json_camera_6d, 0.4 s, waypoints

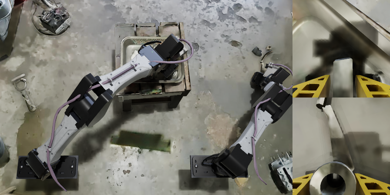R 621 -105 1394, 16 -31 94, 93 38 -4, 42. L 90 -137 1034, 31 -7 95, 67 72 -17, 28. Camera 976, 5 -26 -96
{"right": {"position": [0.621, -0.105, 1.394], "rotation": [0.340, -0.874, -0.348, 0.926, 0.376, -0.037], "gripper": 0.042}, "left": {"position": [0.090, -0.137, 1.034], "rotation": [0.676, -0.686, -0.270, 0.669, 0.725, -0.166], "gripper": 0.028}}

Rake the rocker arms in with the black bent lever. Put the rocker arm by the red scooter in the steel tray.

{"right": {"position": [0.605, -0.107, 1.399], "rotation": [0.312, -0.901, -0.303, 0.937, 0.344, -0.058], "gripper": 0.000}, "left": {"position": [0.083, -0.143, 1.033], "rotation": [0.666, -0.698, -0.263, 0.681, 0.713, -0.166], "gripper": 0.027}}
